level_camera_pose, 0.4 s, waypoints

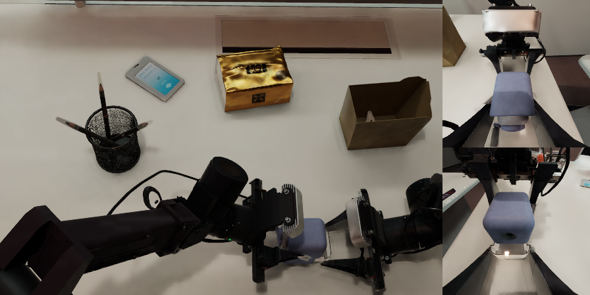R 209 845 296, -90 43 -3, -2 2 100, 55. L 150 813 297, 88 48 -3, -2 -2 -100, 57. Camera 866, 3 87 50, 100 -3 0
R552711324410543497498502600055 L538703324588548497498498400057

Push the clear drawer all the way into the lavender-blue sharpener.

R548712324410543497498502600044 L538703324588548497498498400045
